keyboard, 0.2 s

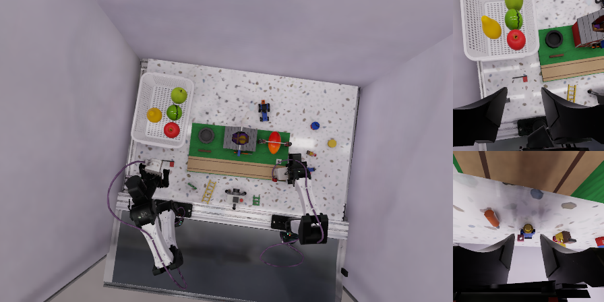R 384 1401 -49, 28 96 3, -13 1 99, 48. L -293 1191 -32, 19 66 73, 97 0 -24, 67. Camera 1429, -1 100 4, 100 1 0

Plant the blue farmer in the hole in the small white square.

R> a1 w1 L> x1
